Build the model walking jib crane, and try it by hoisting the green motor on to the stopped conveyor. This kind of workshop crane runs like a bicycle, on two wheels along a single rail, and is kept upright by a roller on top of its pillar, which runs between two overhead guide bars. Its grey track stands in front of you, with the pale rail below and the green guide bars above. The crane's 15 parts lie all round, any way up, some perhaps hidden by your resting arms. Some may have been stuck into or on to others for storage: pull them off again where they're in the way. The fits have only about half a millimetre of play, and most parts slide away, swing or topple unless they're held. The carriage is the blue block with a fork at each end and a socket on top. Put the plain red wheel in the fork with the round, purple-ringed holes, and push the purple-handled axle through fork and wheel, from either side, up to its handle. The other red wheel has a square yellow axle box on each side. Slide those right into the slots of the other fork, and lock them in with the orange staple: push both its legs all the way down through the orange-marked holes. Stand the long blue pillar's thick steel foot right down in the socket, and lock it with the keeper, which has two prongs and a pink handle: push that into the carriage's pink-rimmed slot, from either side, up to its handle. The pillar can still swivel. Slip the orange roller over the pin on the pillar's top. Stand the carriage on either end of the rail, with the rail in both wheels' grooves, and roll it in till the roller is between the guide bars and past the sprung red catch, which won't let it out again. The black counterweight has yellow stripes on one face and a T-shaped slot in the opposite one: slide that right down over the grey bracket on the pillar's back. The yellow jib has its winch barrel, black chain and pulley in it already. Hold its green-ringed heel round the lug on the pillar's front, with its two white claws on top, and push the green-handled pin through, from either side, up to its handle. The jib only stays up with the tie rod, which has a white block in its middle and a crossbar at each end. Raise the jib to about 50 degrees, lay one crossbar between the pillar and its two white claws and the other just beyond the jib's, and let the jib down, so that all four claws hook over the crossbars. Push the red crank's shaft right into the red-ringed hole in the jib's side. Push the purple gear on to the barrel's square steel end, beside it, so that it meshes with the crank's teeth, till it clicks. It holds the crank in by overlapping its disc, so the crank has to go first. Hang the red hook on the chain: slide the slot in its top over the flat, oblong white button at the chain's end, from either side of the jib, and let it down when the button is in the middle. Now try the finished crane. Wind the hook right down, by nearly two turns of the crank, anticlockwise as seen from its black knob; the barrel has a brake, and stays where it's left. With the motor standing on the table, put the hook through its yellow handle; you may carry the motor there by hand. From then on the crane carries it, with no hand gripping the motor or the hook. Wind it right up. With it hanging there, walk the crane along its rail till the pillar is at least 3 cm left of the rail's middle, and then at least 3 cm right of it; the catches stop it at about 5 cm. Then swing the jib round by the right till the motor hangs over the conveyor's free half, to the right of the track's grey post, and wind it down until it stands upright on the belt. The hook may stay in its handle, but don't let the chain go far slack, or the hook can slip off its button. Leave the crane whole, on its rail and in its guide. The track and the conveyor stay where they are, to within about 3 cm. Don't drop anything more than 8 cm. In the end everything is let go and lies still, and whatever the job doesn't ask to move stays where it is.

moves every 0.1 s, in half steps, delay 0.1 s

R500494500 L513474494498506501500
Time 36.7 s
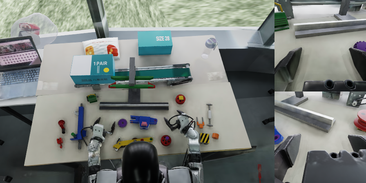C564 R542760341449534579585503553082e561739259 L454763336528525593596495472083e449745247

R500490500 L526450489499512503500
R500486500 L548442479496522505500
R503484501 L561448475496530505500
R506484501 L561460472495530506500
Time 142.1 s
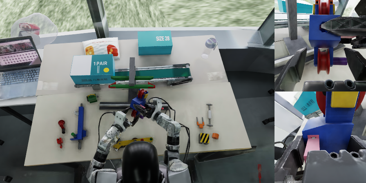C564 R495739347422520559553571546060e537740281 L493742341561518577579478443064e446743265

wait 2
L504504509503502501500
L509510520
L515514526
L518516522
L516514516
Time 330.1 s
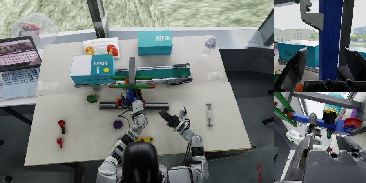C564 R523733335423481561497597526038e565735266 L483717361462473589592501539062e470739285

L510488498501548497500
L509488499501548497500
L504488499499548496500
L502488499499546496500
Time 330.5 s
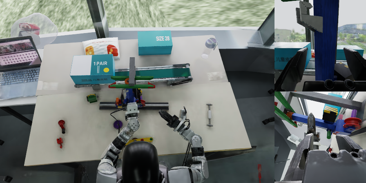C564 R523733335423481561497597526038e565735266 L486716361490474596599502511062e461741282

L501488497501546494500
L498488497501546494500
L496486498502544496500
L493486497502544496500
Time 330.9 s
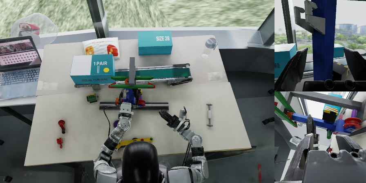C564 R523733335423481561497597526038e565735266 L488715360518475595598502481062e453740280

L492486498499544496500
L488490501499542496500
L488490501499542496500e482486505
L488486501502542496500
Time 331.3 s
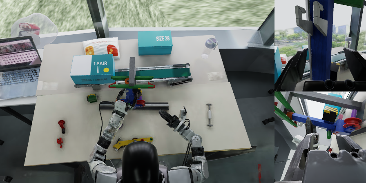C564 R523733335423481561497597526038e565735266 L490715359545476586589501454062e447737280

L486488500501542497500
L484488501501542497500
L484488501499542496500
L482488503501542494500
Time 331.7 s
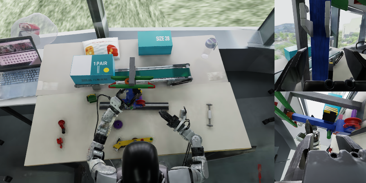C564 R523733335423481561497597526038e565735266 L491715359568476570572501430062e446734283

L481490504501524494500
L479490505501508494500
L484488501
L485486503
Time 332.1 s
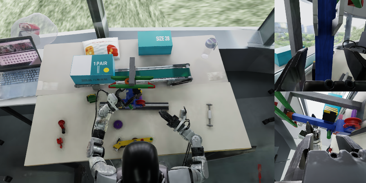C564 R523733335423481561497597526038e565735266 L491715358578476558560500420062e446732286

L486484505502496496500
L486484505502496496500
L485484503502496496500
L485484503
L485484503
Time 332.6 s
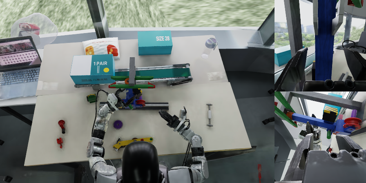C564 R523733335423481561497597526038e565735266 L491715358578476558560500420062e446732286

L485486503
L485486503
L485486503
L485486503
L485486503
L488488504
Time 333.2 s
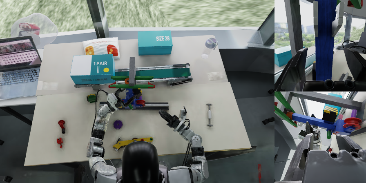C564 R523733335423481561497597526038e565735266 L490715358577476558560500420062e446731286

L492492503
L494494502
L494494502
L494494502
L494494502
L494494502
L496496501
hold
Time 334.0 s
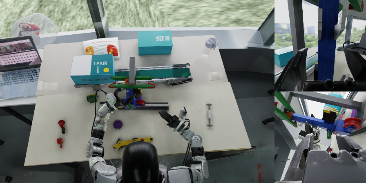C564 R523733335423481561497597526038e565735266 L489714359577475559561499421062e446731286

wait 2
L499496503
L502492503501498502500
L505492507
L506496505
L507498503501500502460
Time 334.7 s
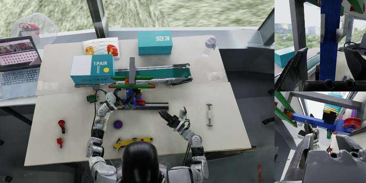C564 R523733335423481561497597526038e565735266 L489712359576475560562500421062e446731286

L507504503498500501460
L506504501498500501460
L506504501500500500472
L506502501500500500477
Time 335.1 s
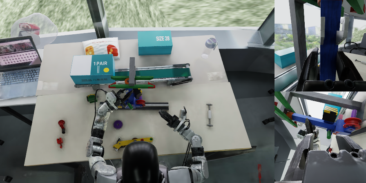C564 R523733335423481561497597526038e565735266 L489712359576475560562500421024e446731287

L506502501500500500477
L504504502500500500477
L503504501
L503502501
